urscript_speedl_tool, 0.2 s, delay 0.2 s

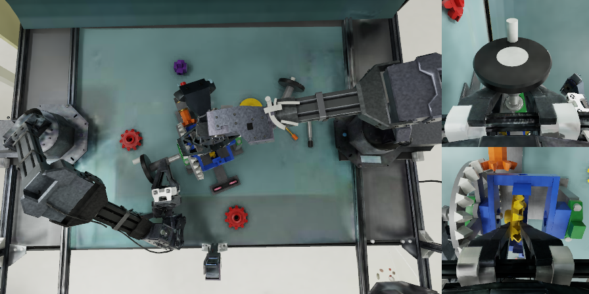R -22 670 120, -12 99 1, 92 10 39, 13. L -141 706 70, -13 -8 99, 3 -100 -8, 21. Camera 797, 2 99 16, 100 -2 0

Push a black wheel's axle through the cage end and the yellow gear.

speedl(in_tool([0.000, 0.000, 0.000, 0.00, 0.00, 0.00]), a=5) # right
rq_move(255) # right
speedl(in_tool([0.018, 0.003, -0.003, 0.00, 0.00, 0.00]), a=5) # left
rq_move(185) # left
